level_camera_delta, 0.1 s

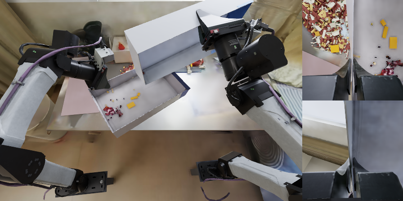R 137 229 393, -26 -32 91, -3 94 33, 4. L -185 481 336, 60 73 32, 55 -10 -83, 4. Camera 719, -1 88 48, 100 1 0

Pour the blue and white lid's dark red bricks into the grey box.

R527488470524494522496 L506501503499502497496
